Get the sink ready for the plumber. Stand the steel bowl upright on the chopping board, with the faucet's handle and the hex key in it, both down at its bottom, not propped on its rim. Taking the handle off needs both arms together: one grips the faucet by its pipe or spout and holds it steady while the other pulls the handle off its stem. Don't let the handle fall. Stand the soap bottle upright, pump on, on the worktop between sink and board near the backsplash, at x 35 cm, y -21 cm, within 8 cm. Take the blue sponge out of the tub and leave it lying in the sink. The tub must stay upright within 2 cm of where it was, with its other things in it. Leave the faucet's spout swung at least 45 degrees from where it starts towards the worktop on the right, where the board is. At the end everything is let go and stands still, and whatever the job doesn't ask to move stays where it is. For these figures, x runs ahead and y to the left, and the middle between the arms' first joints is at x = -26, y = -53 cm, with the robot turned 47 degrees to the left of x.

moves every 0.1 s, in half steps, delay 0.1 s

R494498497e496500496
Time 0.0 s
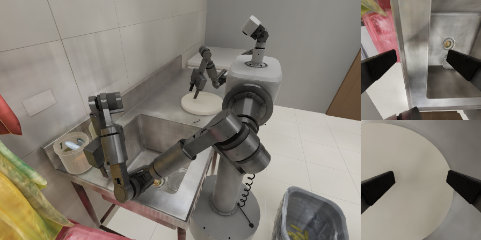C535 R525659568474596510473483595094e577645591 L426655382498600504540497592094e453636341

R476496488494498500500e481502488
R450492477487498504500e467504477
R427488466482498505500e453506463
R410484455479496505500e435504449
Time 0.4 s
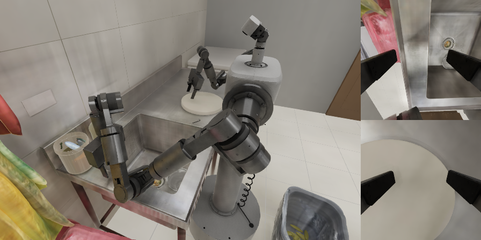C535 R517658565472596504474488596094e572646587 L426655382498600504540497592094e453636341

R399484444476494505500e427504435
R390488430470492502500e421502424
R385492417470490499500e418498412
R388500403472488498500e418494401
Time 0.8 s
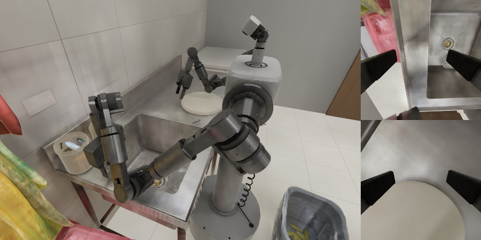C535 R495655553469594484470507595094e557647573 L426655382498600504540497592094e453636341

R395510390472486495500e423490392
R406516373473482491500e426482384
R423526361477478486500e434476384
R438532346479474485500e443474381
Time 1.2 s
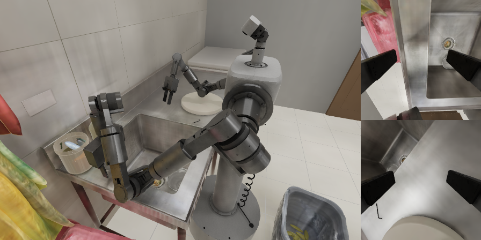C535 R473658529477589462462528588094e542644550 L426655382498600504540497592094e453636341

R457536337481472485500e453470382
R477536334487470485500e463470386
R496534337490466485500e471468394
R511530350493468487500e480468406
